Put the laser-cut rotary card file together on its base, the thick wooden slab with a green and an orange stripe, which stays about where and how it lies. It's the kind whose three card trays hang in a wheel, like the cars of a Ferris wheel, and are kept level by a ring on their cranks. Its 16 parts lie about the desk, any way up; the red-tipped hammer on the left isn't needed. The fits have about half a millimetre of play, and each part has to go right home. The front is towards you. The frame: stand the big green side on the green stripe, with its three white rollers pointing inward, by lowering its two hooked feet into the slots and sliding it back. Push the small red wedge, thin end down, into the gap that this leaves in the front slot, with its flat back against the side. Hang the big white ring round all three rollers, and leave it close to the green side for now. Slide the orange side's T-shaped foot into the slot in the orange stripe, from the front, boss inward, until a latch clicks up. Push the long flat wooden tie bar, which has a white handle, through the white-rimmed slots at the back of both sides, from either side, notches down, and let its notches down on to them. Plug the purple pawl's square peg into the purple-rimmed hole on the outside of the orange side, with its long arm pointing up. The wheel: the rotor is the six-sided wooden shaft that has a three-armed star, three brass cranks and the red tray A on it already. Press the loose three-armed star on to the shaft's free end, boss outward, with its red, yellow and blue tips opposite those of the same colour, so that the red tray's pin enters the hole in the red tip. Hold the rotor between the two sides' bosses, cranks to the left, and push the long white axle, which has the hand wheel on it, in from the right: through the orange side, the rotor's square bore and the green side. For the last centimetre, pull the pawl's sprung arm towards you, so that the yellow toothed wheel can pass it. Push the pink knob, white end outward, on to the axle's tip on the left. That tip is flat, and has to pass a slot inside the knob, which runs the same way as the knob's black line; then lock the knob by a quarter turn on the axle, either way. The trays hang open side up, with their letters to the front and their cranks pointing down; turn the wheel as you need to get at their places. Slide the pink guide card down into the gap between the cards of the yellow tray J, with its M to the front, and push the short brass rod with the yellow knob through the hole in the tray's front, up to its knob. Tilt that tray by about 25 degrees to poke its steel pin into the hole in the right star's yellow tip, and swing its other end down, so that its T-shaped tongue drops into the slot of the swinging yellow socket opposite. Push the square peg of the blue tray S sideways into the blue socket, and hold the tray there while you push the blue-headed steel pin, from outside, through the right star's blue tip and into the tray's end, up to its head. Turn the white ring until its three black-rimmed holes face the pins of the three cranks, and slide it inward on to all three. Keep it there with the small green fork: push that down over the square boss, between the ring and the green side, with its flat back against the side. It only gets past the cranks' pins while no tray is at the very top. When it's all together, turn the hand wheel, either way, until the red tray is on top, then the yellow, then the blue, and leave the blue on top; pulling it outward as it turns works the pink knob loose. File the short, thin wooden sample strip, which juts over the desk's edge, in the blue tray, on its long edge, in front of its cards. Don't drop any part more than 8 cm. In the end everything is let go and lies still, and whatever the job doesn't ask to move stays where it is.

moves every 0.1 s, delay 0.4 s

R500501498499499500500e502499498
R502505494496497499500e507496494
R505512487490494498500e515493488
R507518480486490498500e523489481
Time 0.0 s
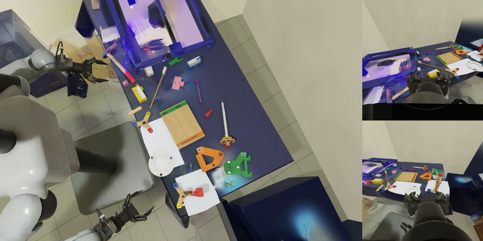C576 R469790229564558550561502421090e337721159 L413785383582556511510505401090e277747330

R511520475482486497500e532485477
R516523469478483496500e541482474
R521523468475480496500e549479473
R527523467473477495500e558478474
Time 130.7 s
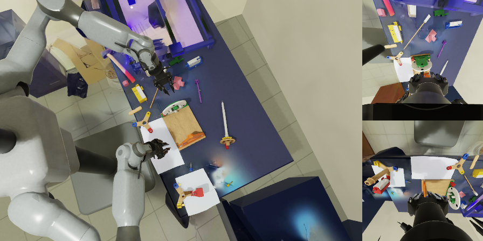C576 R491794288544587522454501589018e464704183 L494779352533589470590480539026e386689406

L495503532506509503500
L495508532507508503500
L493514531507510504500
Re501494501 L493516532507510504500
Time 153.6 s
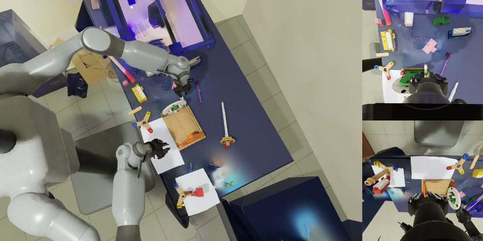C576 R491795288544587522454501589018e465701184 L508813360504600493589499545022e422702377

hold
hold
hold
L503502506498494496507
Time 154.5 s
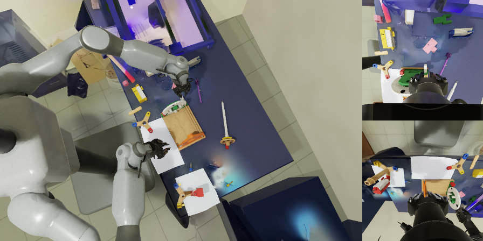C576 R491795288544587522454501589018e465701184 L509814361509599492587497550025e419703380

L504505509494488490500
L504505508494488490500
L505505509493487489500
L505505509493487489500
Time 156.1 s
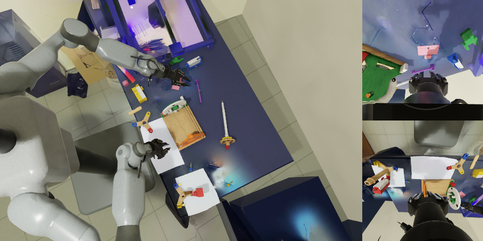C576 R491795288544587522454501589018e465701184 L519822384575566495516490598028e386730401

L503501501498497497500
L504499504498496495500
L503502504498495495500
L503503503497495496500
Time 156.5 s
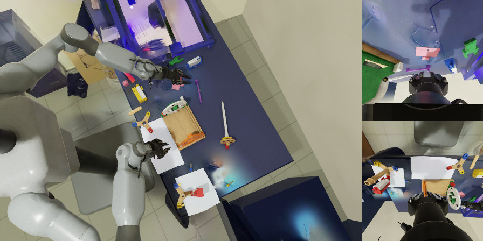C576 R491795288544587522454501589018e465701184 L520824388581559501503494600028e383735399

L504501504497495496500
L503500504498496497500
hold
L502498499
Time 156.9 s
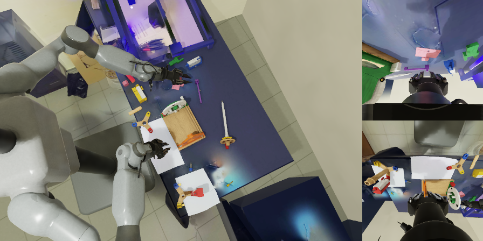C576 R491795288544587522454501589018e465701184 L521824390584554504497497600028e383738398

L502498499
L502498499
L502498499
hold
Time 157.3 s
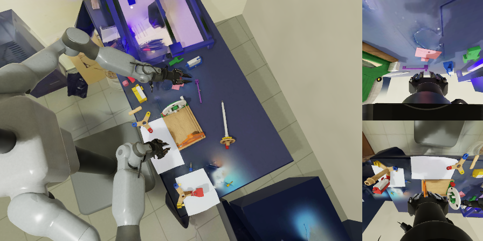C576 R491795288544587522454501589018e465701184 L522824391585552506493499600028e383739397

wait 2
L507504500
L513506501
L514507501501500500500
L510506504
L506503503
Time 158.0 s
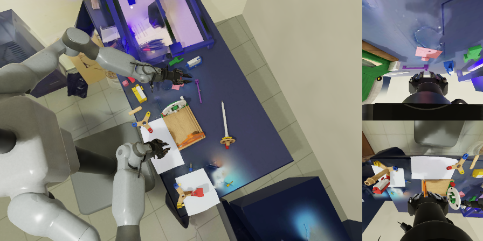C576 R491795288544587522454501589018e465701184 L523824391586551506493499600028e384740397

L505503502
L506503501
L506503500
L505502501
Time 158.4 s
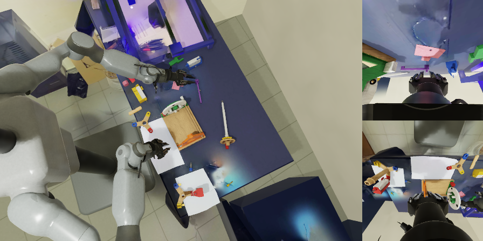C576 R491795288544587522454501589018e465701184 L527826391586551507493499600028e388742393

L505502502
L505503501
L504502501
L501501501500500500473
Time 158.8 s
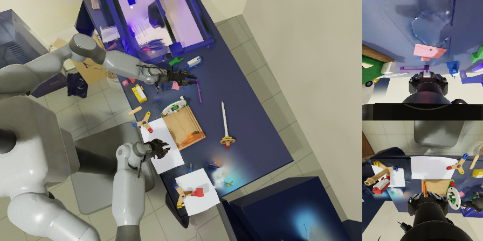C576 R491795288544587522454501589018e465701184 L529828391586551507493498600028e390743392

L500500501500500500473
L500500500500500500483
L500500500500500500492
L500500500500500500492
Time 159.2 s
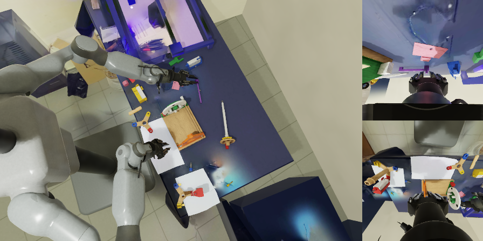C576 R491795288544587522454501589018e465701184 L531828391586551507493498600023e392743390

L500500500500500500492
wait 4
R501493503504494497520 L499485498
R502486507508488494520 L498471496499501500492
R502486503508489494514 L496464487494502498492
R503488501507491494500 L492468478491502498492
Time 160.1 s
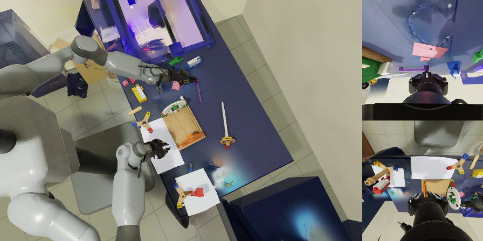C576 R491795288544587522454501589018e464701183 L531828391586551507493498600010e391743391

R502490502506492495500 L489476473491502499492
R501491502506492496500 L490476472490502499492
R502489503506491495500 L489475472490502499492
R503490501506492495500 L489475474490502499492
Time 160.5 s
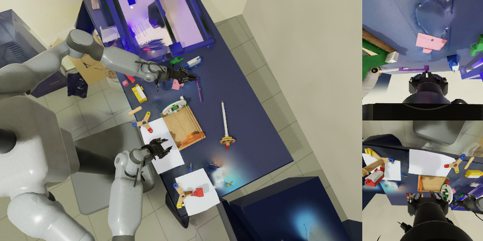C576 R492789293547579539440496580037e458701175 L528818387586551503494505600010e387738396

R502490502506492495500 L489475472490503498492
R502490502506492495500 L488476472490503498492
R502490502506492496500 L487478472490502499492
R503491502506492496500 L487477472490502499492e484502504
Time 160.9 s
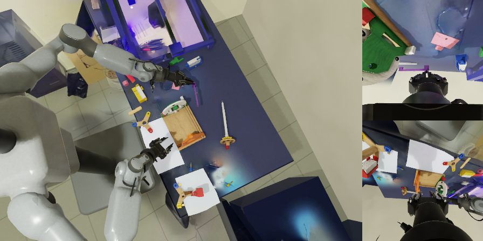C576 R493785295546573551430494572037e453701168 L525810378587550495496518598010e381736400

R505490501506492495500 L487476472489502499492e483503504
R505491501506492495500 L487478473489502499492
R505491501506492495500 L487477472490503499492
R505491502506492495500 L486477472490503499492
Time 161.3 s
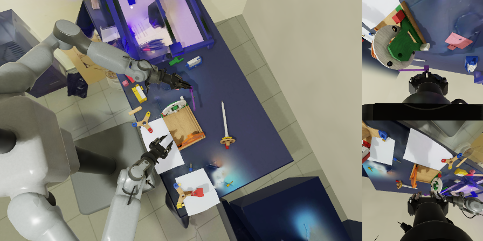C576 R493779298543563565420493559037e447701162 L520799366587546484499533594010e375734403

R504491502506492495500 L487477473490502499492
R504492502506492495500 L487478473490502499492
R504492502506492495500 L487477473490502499492
R504492502505492496500 L487477474490502498492
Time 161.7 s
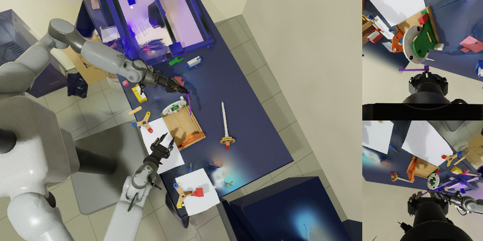C576 R494775300538555574413494549037e443701159 L515791357587543476502546589010e370735404

R504492502505492496500 L487476473490502498492
R505491503506491495500 L486477473490502499492
R505492503506492495500 L487477474490502499492
R504493504506492495500 L487477474490502499492e491507498
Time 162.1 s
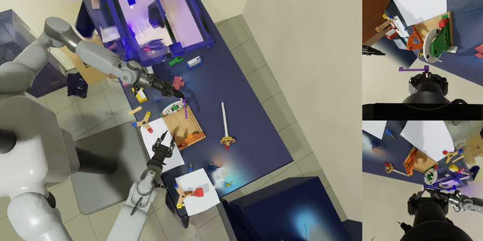C576 R494770302531545584407497536037e442702158 L511782347587537469504558581010e366734405

R502492505506491495500 L487477473490502499492e491508498
R503493504505492495500 L488479475491502499492
R503497502503495497500 L492486484494502499492
R502497502502496498500 L493489488495501499492
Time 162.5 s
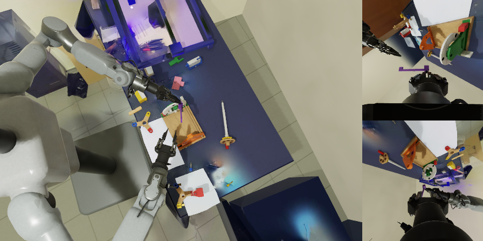C576 R495765304523534591403501524037e442702158 L506772337587531462507569572010e363734406

R501496503503496497500 L493490489495501500492
R502495503503496497500 L493490487496501500492
R501498502502496498500 L495491491497501499492
R502497502501497499500 L495493492497501499492
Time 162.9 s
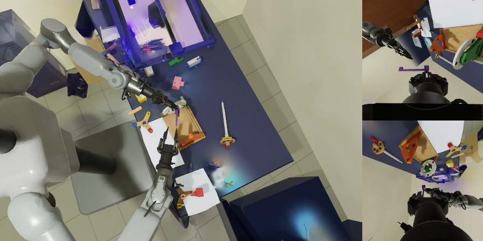C576 R495763306515527595401505514037e445703160 L502765328586525456510577563010e361736405

R502498501501498499500 L496495494
R501498501 L496496495498500500492
R501499501501499499500 L497496495
R500498501501498499500 L497497496498500500492
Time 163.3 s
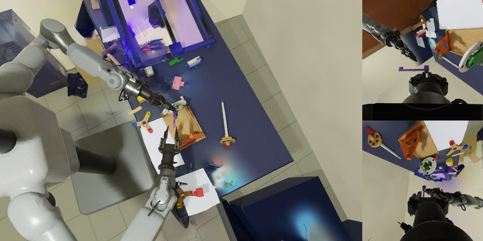C576 R496761307511523597401508509037e446703162 L500762324586522454511580559010e361737405

R501499501501498499500 L497496495
R501498501 L497497495498501500492
L498498497
hold
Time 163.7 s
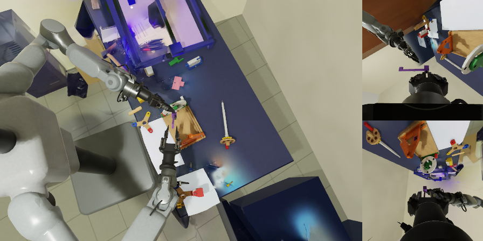C576 R496760307508521597401509507037e447703162 L499760322586520453511582556010e360737405

hold
hold
R500502509501499500500
R501503516
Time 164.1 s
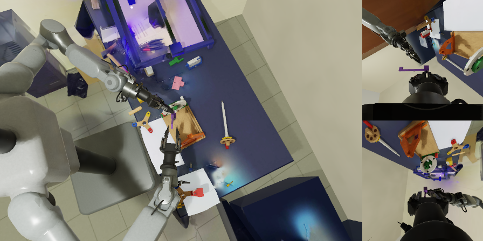C576 R496760307508521597401510506037e448703163 L498759321586519453512583555010e360737405

R500504517
R500502514
R500502512
R501502510
R501502508
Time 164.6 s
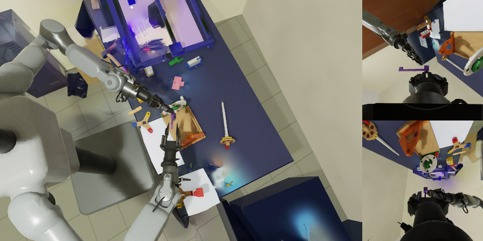C576 R496760311507520598401510505037e450704165 L498759321586519452512583555010e360737405

R501502506
R501502506
R501502506
R501502507
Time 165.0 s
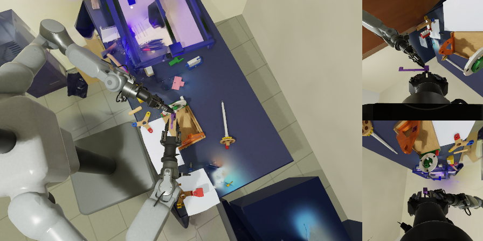C576 R496761315507520598401510505037e453704169 L498759321586519452512583555010e360737405

R501502505
R501501502500500499463
R502501500500500499463
R501501500500500500474
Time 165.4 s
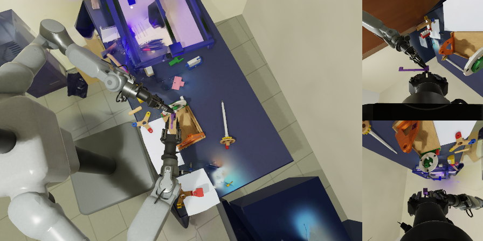C576 R496761318507520598401510505037e455704170 L498759321586519452512583555010e360737405

R500501500500500500481
R500501500500500500481
R500501500500500500481
hold
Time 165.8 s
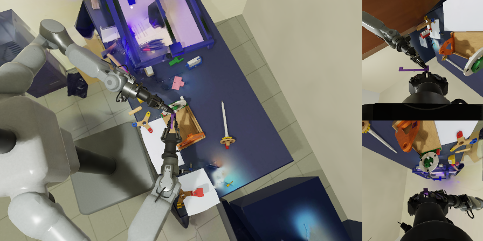C576 R496761319507520598401511505020e456705171 L498759321586519452512583555010e360737405

hold
hold
hold
L500499500500500500514
L500499500500500500514
L500499500500500500512
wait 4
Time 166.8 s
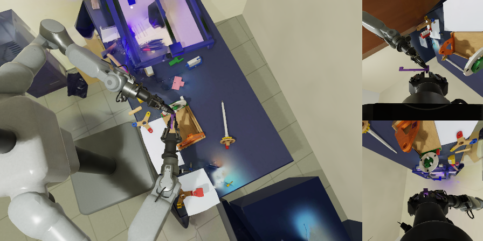C576 R496762319507520598401510505020e456705171 L498759321586519452512583555021e360737405

L492498505
L485497508
L483497508
L489499503
L492499503
L491499503
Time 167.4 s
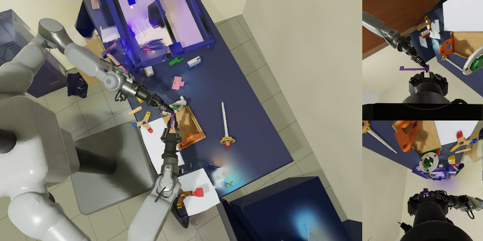C576 R496762319507520598401510505020e456705171 L496758322586519453512583555022e358736406

L491499504
L493499502
L494499502
L494500502
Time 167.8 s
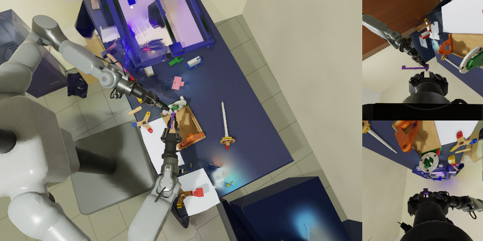C576 R496762319507520598401510505020e456705171 L492757325586520452512583555022e353733407

L494500502
L494500502
L496500502
hold
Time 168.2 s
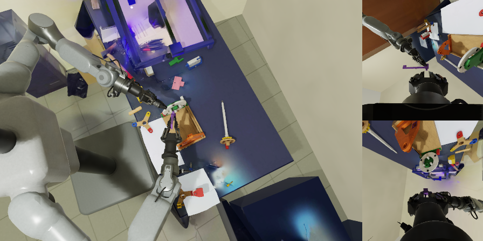C576 R496762319507520598401510505020e456705171 L489757326586520452512583555022e350731408

hold
hold
hold
hold
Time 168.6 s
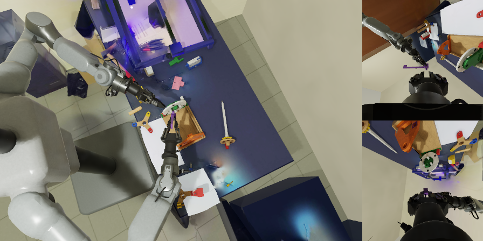C576 R496762319507520598401510505020e456704171 L488756327586520453512583555022e348730408

hold
R502509488495498499490
R504518476491496499490
R510519470490496498490
R510519469490496498490
R509519469490496498490
R508519470490496497490
R508519471489496497490
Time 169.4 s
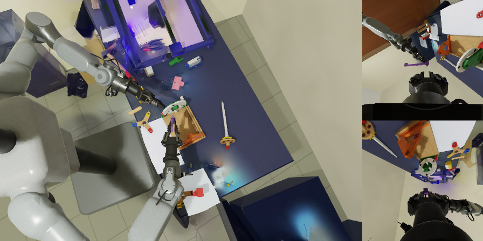C576 R496767313502528596401512499020e454703170 L487756327586519452512583555022e348730408

R508520470489496498490
R508518471490496498490
R509522473490496498490
R509523474490495499490
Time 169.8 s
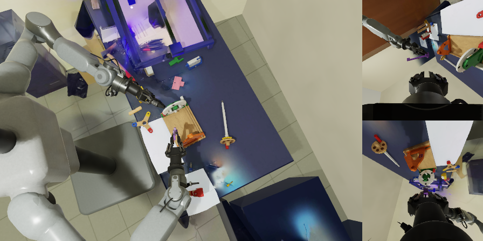C576 R499775301497542591401514490020e452701168 L487756327586519452512583555022e348730408

R508524476490495499490
R511527484491494500490
R511532490491492501490
R511533494492492501490
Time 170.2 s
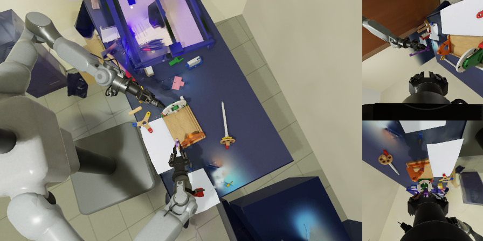C576 R501784290492556583403514481020e453700168 L487756327586519452512583555022e348730408

R510534502494492502490
R511534507495492503490
R510533510495493504490
R506522508497496503490
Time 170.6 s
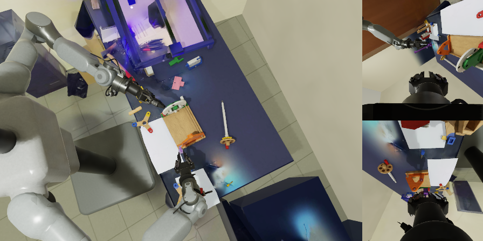C576 R506796283484566573405511469020e459701177 L487756327586519452512583555022e348730408

R505518508498497502490
R505516507499496502490
R505515508499496502490
R504513507499498502490
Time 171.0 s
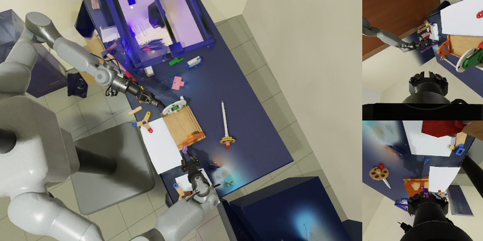C576 R510807284476570568408506461020e467705189 L487756327586519452512583555022e348730408

R503511506499498501490
R502508505
R501506505500498501490
R501506504
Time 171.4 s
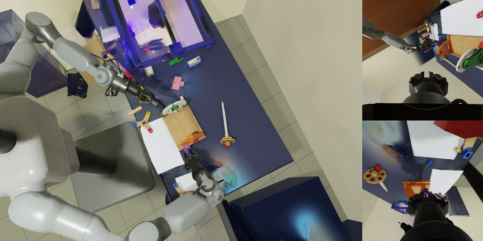C576 R512813286471570565410502457020e470709198 L487756327586519452512583555022e348730408

R502507504499499501490
R501506504
R500504504
R499502502e499508503
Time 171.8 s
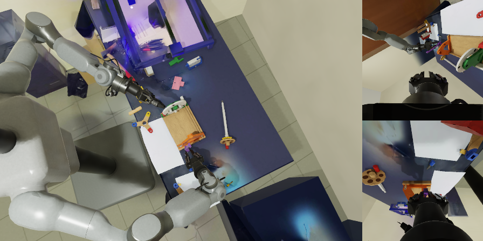C576 R513816288469571563411501455020e471712203 L487756327586519452512583555022e348730408

Re499507502
hold
hold
hold
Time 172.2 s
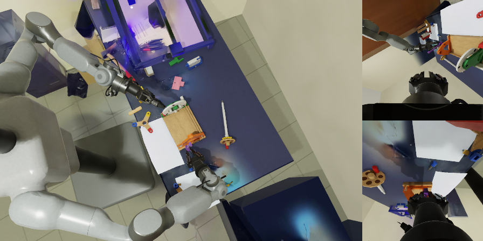C576 R514818289468571562411500454020e472714206 L487756327586519452512583555022e348730408

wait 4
R498500504
R497500506
R496500508
R497500505
R498499504
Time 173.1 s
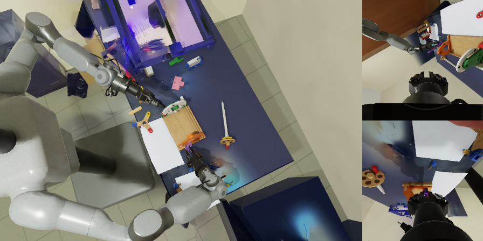C576 R514818289468571563411500454020e472715205 L487756327586519452512583555022e348730408

R498499503
R499499503
R498500503
R499500503
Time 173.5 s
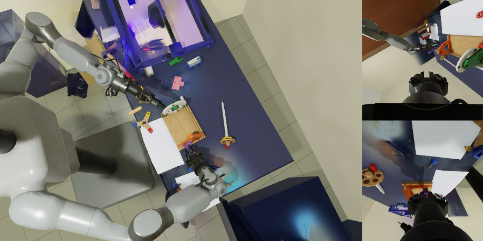C576 R513818291468571563411500454020e472715206 L487756327586519452512583555022e348730408

R498499503
R498499503
R499499503
R499500502
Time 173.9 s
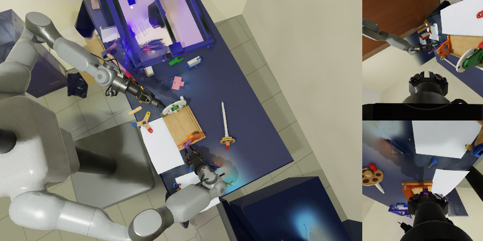C576 R512818291468571563411500454020e472715206 L487756327586519452512583555022e348730408

R498500502
R498500502
R499500502
hold
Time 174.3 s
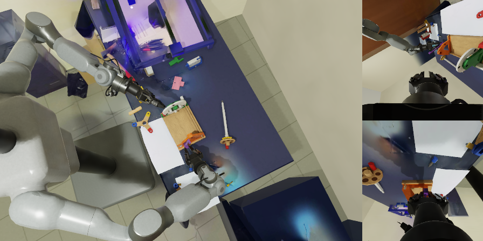C576 R512817292468571563411500454020e472715206 L487756327586519452512583555022e348730408

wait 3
R499500502
R497500504
R496500506499500499490
R497500505
R498500503
R498500502
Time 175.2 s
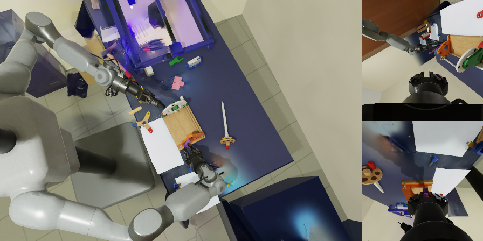C576 R512817293468571563411500454020e472714206 L487756327586519452512583555022e348730408

R498500502
R498500502
R498500502
R499500502
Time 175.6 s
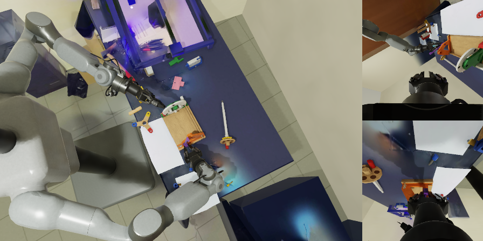C576 R511817294468572562411501454020e472713206 L487756327586519452512583555022e348730408

R499500502
R499500502
R499500502
R499500502
R499500502
R499500502
R499500502
R499500501500500500514
R500500500
R500500500500499501506
R503500497
R505501496
R504500496
R504500496
R503500497
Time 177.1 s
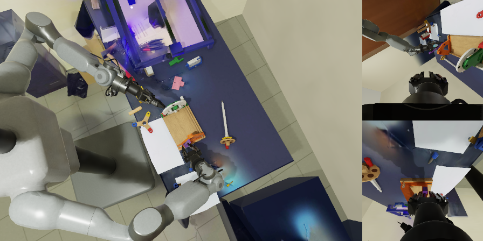C576 R510817295467571562412500453028e472714207 L487756327586519452512583555022e348730408

R508486485
R514471474
R514476481
R507490494
